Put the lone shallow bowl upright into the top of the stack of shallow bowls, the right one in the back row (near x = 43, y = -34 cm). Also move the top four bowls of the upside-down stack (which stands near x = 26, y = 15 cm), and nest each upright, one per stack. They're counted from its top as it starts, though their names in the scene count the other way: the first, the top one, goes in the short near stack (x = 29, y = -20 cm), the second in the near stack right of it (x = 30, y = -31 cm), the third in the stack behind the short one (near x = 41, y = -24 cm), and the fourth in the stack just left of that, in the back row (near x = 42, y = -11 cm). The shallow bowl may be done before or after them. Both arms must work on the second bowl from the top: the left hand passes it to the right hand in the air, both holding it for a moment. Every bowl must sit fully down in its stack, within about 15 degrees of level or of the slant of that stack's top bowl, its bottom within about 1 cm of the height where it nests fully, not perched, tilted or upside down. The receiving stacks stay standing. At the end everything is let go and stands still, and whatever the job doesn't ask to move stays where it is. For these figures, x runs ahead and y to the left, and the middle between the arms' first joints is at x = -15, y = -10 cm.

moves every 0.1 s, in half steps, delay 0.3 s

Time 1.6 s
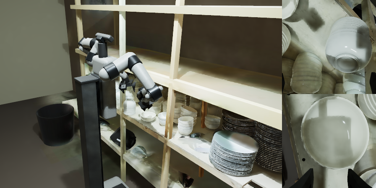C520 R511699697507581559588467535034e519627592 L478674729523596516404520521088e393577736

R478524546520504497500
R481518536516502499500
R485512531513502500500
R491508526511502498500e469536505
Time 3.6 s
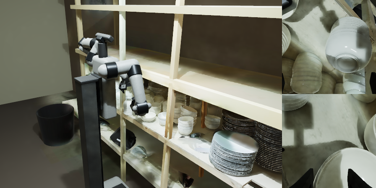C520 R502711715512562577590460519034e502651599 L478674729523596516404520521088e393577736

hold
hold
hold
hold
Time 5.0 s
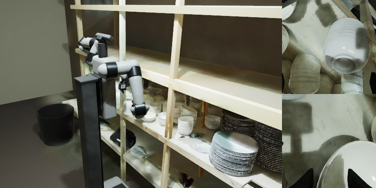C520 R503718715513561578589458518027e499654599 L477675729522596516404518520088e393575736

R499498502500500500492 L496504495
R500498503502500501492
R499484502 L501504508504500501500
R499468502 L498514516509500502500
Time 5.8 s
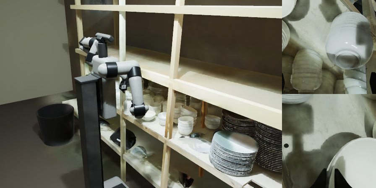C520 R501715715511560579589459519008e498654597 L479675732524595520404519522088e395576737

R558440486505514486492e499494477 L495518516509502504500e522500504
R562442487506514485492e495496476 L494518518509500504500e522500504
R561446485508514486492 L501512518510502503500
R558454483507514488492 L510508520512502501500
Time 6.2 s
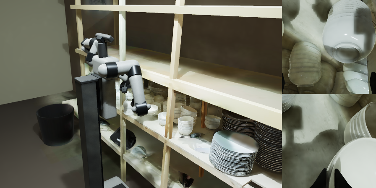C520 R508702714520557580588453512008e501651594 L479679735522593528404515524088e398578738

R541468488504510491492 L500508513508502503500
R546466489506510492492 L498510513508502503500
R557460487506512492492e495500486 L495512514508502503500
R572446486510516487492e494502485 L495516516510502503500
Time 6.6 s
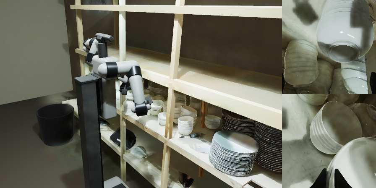C520 R518693712531552580584446502008e501650591 L479681738521592534404513526088e402579739

R541470488506510492492 L493512510508500503500
R540476487506508495492 L494514508506502505500
R556470485508512493492 L496512512508502503500
R574454485510514490492 L494516515510502503500
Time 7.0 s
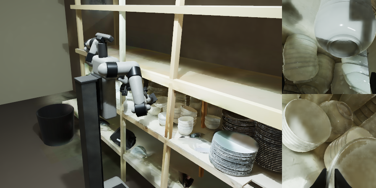C520 R528685710539546580581442493008e501650589 L479683741521590539405511528088e403580740

R544462495508508493492 L491512508508502503500
R542468494508508496492e488510499 L494512508505502504500
R558468489511512496492e486514499 L496510512508504503500
R572462486512516494492 L494514515510504503500
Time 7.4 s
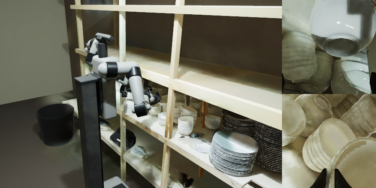C520 R539681707547542578578439486008e501650587 L479685743521588543405509530088e405581740

R541472495508508496492 L494512508506502502500
R546478492508510499492 L494510508506502502500
R560478490510512500492 L494510511509504502500
R579470484510518497492e491516516 L493512512510504503500
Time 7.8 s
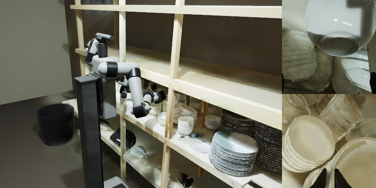C520 R549677704554537576575438477008e499651587 L479686745522586546406507533088e406583741

R548476493508510499492e488516513 L492510507505502504500
R542486494508510503492 L495508506506502502500
R558494489506514505492 L494508511509504502500
R578490483508520506492 L492512511509506502500
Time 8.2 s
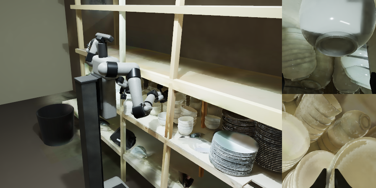C520 R561673702560534572573440467008e499653589 L479688747523583550406505535088e407584741

R550484493506512502492 L492508507504504501500
R542486497504512505492 L495508506504502501500
R548498493503514510492e496514532 L495506506507504500500
R554500488503516510492e497514535 L494508505507504500500
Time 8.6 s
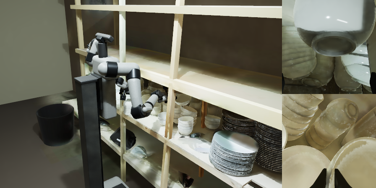C520 R571674699566534567572444459008e498655593 L478689748525581553407503538088e408585741

R542498491502514507492 L494508505504504501500
R528498496502508504492 L496506505
R528494496500508503492 L496504505504502501500
R525494496500508503492 L497506500
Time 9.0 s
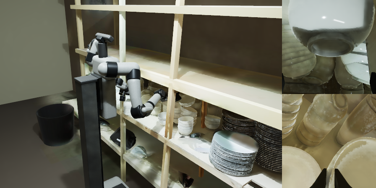C520 R579675697569538562572450452008e497657598 L478690749526579556408502540088e408585741

R521494498502508504492 L496506502503502502500
R520494497502506504492 L495504504
R518494496500506503492 L495504504503502500500
R517492498 L496504502
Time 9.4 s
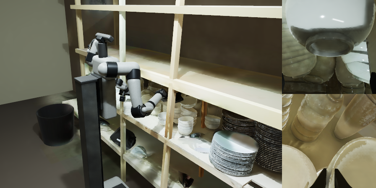C520 R582677696570541558571452448008e498658601 L478690750527578557409502541088e409586741

R517492498502506501492 L495504504503502502500
R518494496500506503492e500504517 L496504502
R514490498 L498502503
R510488500
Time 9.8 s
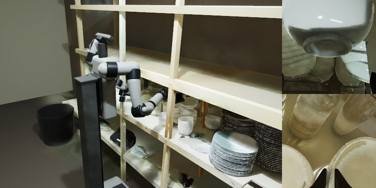C520 R585678696571543556571454446008e498658602 L478691750528577558409502542088e409586741

R507490498
R507490498
R507490498
R507490498
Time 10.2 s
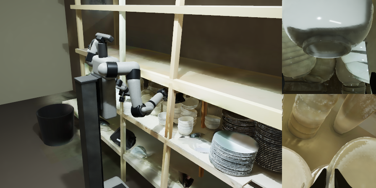C520 R585679696570544556571456445008e497659604 L477691750528577558409501543088e409586741

R507490498
R506492499
R504494501
R502496501
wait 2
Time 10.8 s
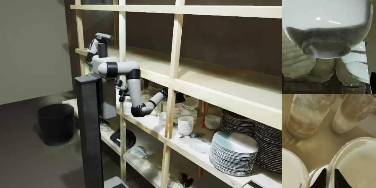C520 R586678696571544555570456445008e498659604 L477691750528577558410501543088e409586741

hold
R501508498498502506492 L500516500
R501518498494504511492 L502532501
R500524500495502514492 L502550501
R496526505498500513492 L503556500
R495524506497500510492 L507546500501500498500
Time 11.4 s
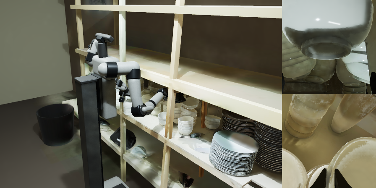C520 R587678695571545553570456444008e498659605 L477693751528577558410500543088e410588742

R495520504498500509492 L507538498
R495514504500500507492 L507524498
R494514505500498507492 L500520500
R494512505499498504516 L499510502500498500460
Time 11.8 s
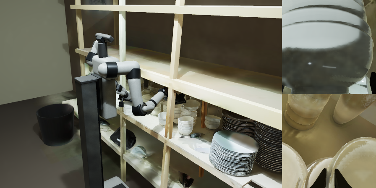C520 R588682694570551550571458444008e499658607 L477703751527577559410498543088e414595743

R494508505500498503516 L499504502500498500460
R494508505500498503514 L499502502500498500460
R493514502 L499502502500498500460
R492516501 L499502502500498500460
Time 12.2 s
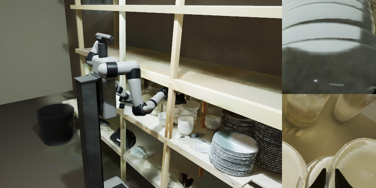C520 R588682694570552550571458444015e499658607 L477706751527576559410499544088e415598743

R493512500
R496510499
R493496500506500499500 L500488500
R490484500508498496500 L500474500
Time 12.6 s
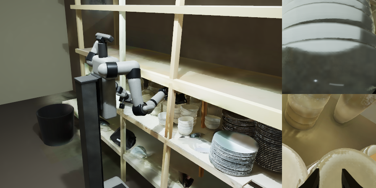C520 R588682695570552550571458444022e499658607 L477706751527576559410499544088e415598743

R462482501518494499500 L500456500498498499490
R446480499523492502500 L507442500498500496490
R428496496526490509513 L516444492490498490490
R422504497525488513513 L526450482482498487490
R447506498517490510508 L519468484486498489490
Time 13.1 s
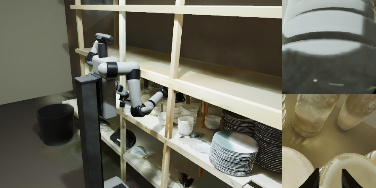C520 R583678696568546557573463442022e496660605 L479701749528577557410500544088e414595743

R448504499518490509500 L532466484485498484490
R438496499524490511500 L535468469476498479490
R423498503530488517500 L543464459468498476490
R424504501528486519500 L539468464468498476490
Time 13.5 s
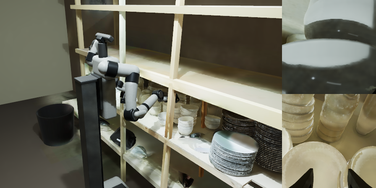C520 R571677696561541568579478442034e485664599 L481694745532581549410510543088e410589742

R433498500528488516500e454502468 L535474466469498477490
R432494504529488514500e458498469 L532476467469498477490
R438496503528488516500 L532478464468498479490
R439496502530488517500 L532478467469498477490
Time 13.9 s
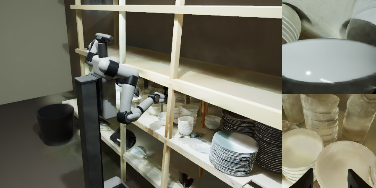C520 R558676697552532580584497446034e475666595 L490688737545583532413532538088e407587742

R440492503530490517500 L532480467468498476490
R443490503530490517500 L531482468468498476490
R446486505530490517500e470494480 L530482470469498477490
R448484503530490517500e478492479 L529482471469498477490
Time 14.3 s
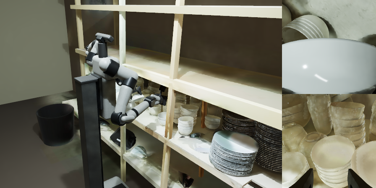C520 R545674698542519589588517455034e467665590 L496685729557581514419552528088e405589742

R448488503528490516500 L527482473468498479490
R446490502528488516500 L527482477468498479490
R450486503530488517500 L527480477469498477490
R455484504530490517500e492492481 L529480474468498476490
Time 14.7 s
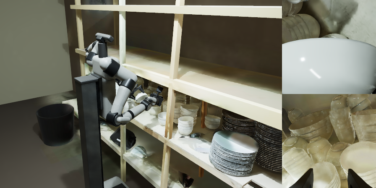C520 R536670699535504594587535466034e460665588 L503682722569572496429569513087e404591743

R456484502530490517500e500490480 L527478473468498476490
R460486500526490515500 L527478473471498479490
R473492500516494509500 L519482482481498486490
R472490501519492512500e508494486 L522478481479500484490
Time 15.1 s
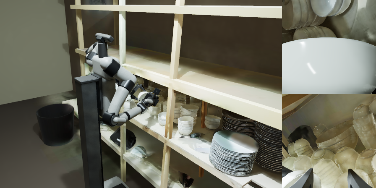C520 R526666700528487595584551482034e456664586 L507679718579559483440580496087e405595743

R470480500528490513500e515494484 L526470479471498479490e494538501
R469484502524488511500 L527468480471498479490e493544500
R477484501520492510500 L515480476473498483490
R487488500512496507500 L504490481484500491490
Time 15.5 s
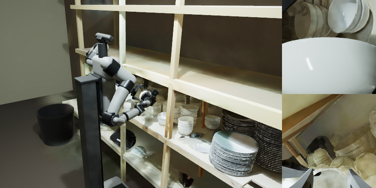C520 R520663700525474593580560495034e455663584 L511676714585546474449584482087e405600743

R494496501e513496492 L506490495496500495490
Re514496491 L506488505
L506488505
L506488505
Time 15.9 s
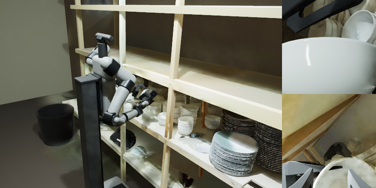C520 R517660700522465591577564507034e456662583 L513674710588535469456584469087e405606743

L506488505
L505492504
L502496501
hold
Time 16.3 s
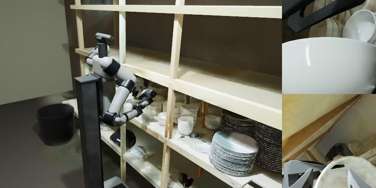C520 R516660700521464591576564507034e457662583 L513673710589535469456585470087e405606743

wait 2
R492502511
R482502524500498500500
R477500531e517504510
R482496531e522504511
R487496525 Le485516496
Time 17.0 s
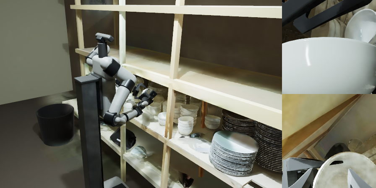C520 R515661701521465591576565507034e458662583 L514672711589534469457585470087e405606743

R490500517 Le482520497
R496498509501500498465 L495506494
R498496503501500498465e507500500 L490516497
R496494502501498498479e508498499 L499504502
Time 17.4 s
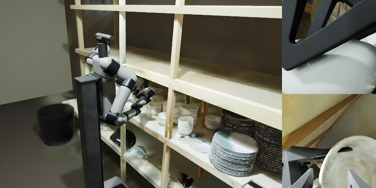C520 R512661706521465591575565508034e460663585 L516669711590531470460587470087e404607743

R496492502501498498493 L500498500498500499460
R496492502503498500493 L503496500498500499460
R496492502503498500493 L502496497500500500460
R496492502
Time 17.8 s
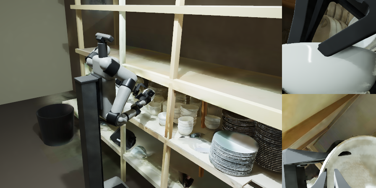C520 R512662707521466591576565506007e461663585 L514672711589534469457585470084e403608743

R496494502
R497496500 L502500501500500500514
R497496500 L500502503500500500507
R497496500 L499502502500500500507
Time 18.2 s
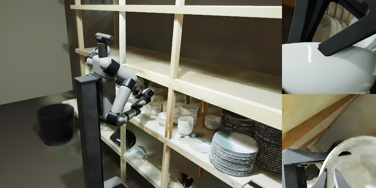C520 R512662707521465591576564507007e461663585 L514671711589534470458585470084e403608743

hold
R503502500 L497504500
R504502498 L499504502
hold
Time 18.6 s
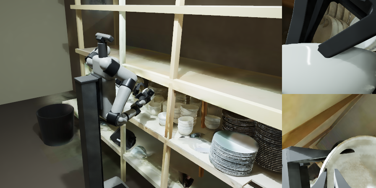C520 R511661707520464591576564508007e461663585 L514671711589533469458586470088e403608743

R505502496 L486502515
R509502492 L475500531
R518512489492502494493 L463508550508498506500
R522524487486502489493 L455516561516494512500
R531540488475502484493e547486477 L452522551525494516500
R537548487470502480493e555484476 L451522546532496521500e469462495
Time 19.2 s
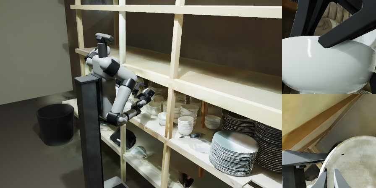C520 R512661706521465591576564508007e462663585 L512671712589533468457585470088e401606743

R540552487466502475493 L453524537534496525500e470464493
R537550487466502475493 L451528539534496525500
R531544488468502476493 L451532539534496525500
R535542486468504476494 L455526541535496523500
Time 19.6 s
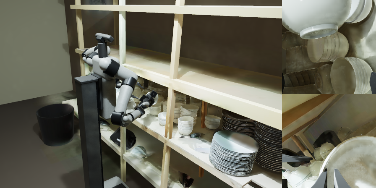C520 R518668704519477596583556497007e469661581 L504675722585547478449584483088e396599742

R532540487467504478494 L461520539533498522500
R530536487467504478494 L461522539532500524500
R530530487468504476494e545478486 L463522540534500525500
R531526488469504475494e546476489 L465520537535500523500
